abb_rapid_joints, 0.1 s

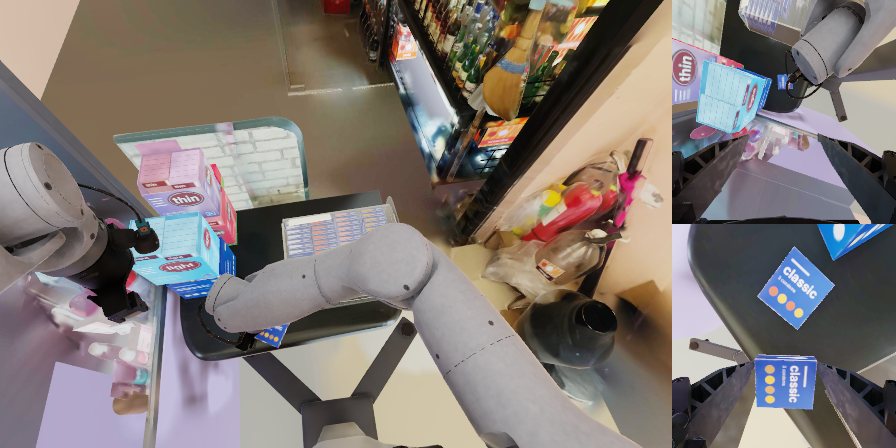R joints -12 -105 -34 -68 130 48 -35, 302 166 41, 5 2 -100, 88 -47 4, 67. L joints 94 75 -81 -119 -83 20 -51, 307 298 383, 5 8 -100, -92 -38 -8, 82. Camera 115 6 868, 48 -6 -88, -12 -99 0
T_ROB_R: MoveAbsJ [-12.0,-105.3,-33.6,-68.0,129.6,48.2,-34.6], vmax, fine, tool0;
T_ROB_R: g_MoveTo 67.4;
T_ROB_L: MoveAbsJ [93.6,74.7,-81.2,-119.3,-82.7,20.4,-50.7], vmax, fine, tool0;
T_ROB_L: g_MoveTo 82.1;

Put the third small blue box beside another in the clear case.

T_ROB_R: MoveAbsJ [-6.8,-96.2,-32.8,-93.8,131.1,32.0,-48.0], vmax, fine, tool0;
T_ROB_R: g_MoveTo 65.3;
T_ROB_L: g_MoveTo 82.6;
